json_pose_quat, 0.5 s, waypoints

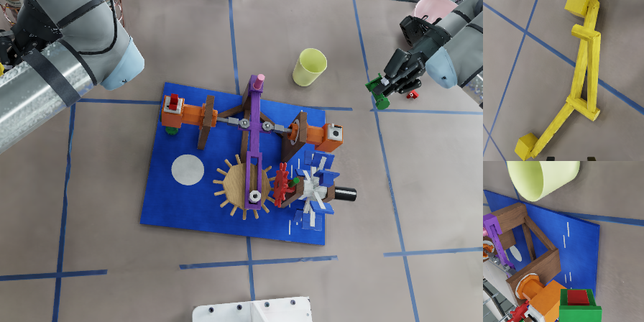R 563 -316 161, -47 66 -59, -20 -73 -65, 20. L 569 450 173, -33 51 -80, 41 -68 -60, 34. Camera 152 199 850, 32 -22 -92, -8 -98 20
{"right": {"position": [0.563, -0.316, 0.161], "rotation": [0.368, -0.892, 0.004, 0.262], "gripper": 0.020}, "left": {"position": [0.569, 0.450, 0.173], "rotation": [0.304, -0.913, -0.255, 0.095], "gripper": 0.034}}

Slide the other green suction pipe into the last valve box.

{"right": {"position": [0.481, -0.283, 0.140], "rotation": [0.559, -0.822, -0.089, -0.061], "gripper": 0.001}, "left": {"position": [0.600, 0.470, 0.096], "rotation": [0.316, -0.899, -0.300, 0.045]}}
